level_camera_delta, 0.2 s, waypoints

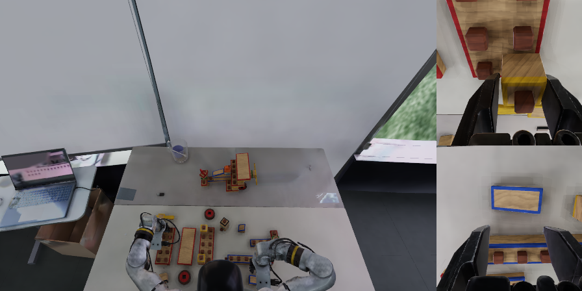R 144 998 212, -1 99 -13, -100 0 5, 45. L -269 1050 397, 4 97 26, -100 3 5, 31. Camera 1086, -1 76 65, 100 2 0

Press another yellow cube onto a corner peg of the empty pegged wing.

R500500500500500500501 L501501498499500504469
